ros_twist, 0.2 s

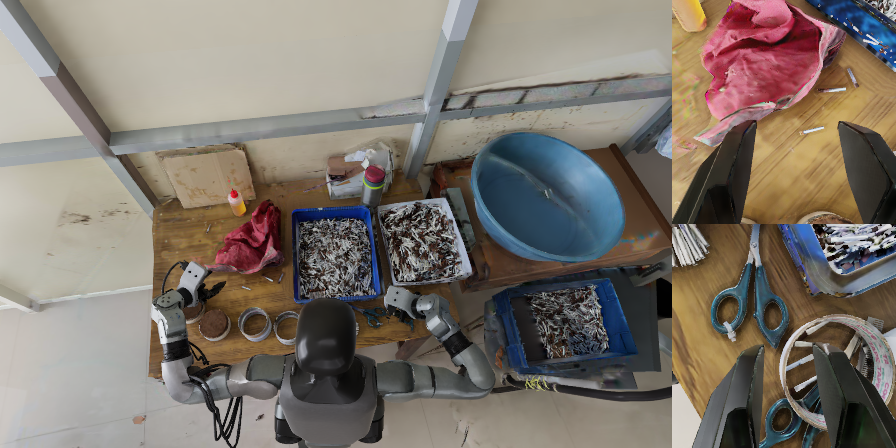R 222 -170 67, 22 49 -84, 95 -30 7, 25. L 250 325 143, 68 -45 -57, -54 -84 1, 47. Camera -121 1 1166, 48 1 -88, 5 -100 2

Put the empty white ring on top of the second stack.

right_twist: {linear: {x: 0.002, y: 0.000, z: 0.001}, angular: {x: 0.00, y: 0.00, z: 0.00}}
right_gripper: {position: 0.026}
left_twist: {linear: {x: 0.000, y: 0.000, z: 0.000}, angular: {x: 0.00, y: 0.00, z: 0.00}}
left_gripper: {position: 0.047}
